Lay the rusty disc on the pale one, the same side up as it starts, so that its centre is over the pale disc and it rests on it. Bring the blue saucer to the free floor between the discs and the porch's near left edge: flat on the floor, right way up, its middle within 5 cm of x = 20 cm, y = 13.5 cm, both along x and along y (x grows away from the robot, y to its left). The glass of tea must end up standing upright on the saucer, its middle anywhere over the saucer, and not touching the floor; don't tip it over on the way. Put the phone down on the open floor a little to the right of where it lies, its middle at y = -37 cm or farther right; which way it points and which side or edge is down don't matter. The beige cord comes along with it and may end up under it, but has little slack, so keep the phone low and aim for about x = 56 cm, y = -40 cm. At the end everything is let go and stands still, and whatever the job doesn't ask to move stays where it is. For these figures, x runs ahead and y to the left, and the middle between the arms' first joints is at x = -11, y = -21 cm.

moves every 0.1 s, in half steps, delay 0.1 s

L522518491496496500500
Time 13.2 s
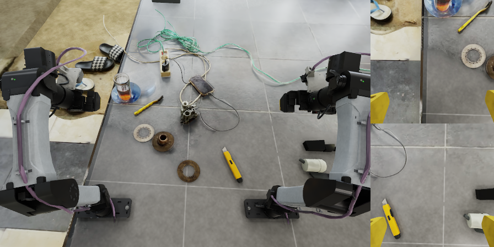C559 R598641355499589545600501500095 L415641353499588547600501500095

L543534484492494497500
L561548475488490497491
L561544470490484498491
L553540472493480499495
L550540474492478497494
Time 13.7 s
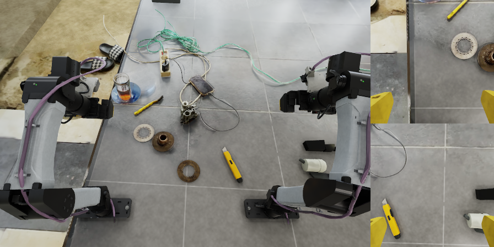C559 R598641355499589545600501500095 L427649349501592539600500498086

L550542476490476498494
L554546474490476498500
L533530482493478499500
L531530481493478499494
L535532481494476501494
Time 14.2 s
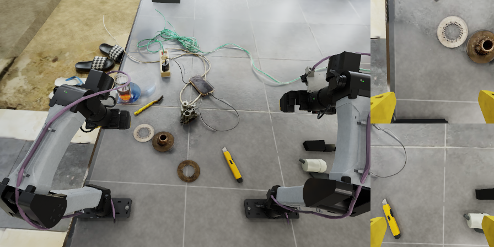C559 R598641355499589545600501500095 L439659344500595532600499504080

L551548473489480501500
L535534481491482500500
L532536484491480500494
L539540483491478500494
L554552474487480502500
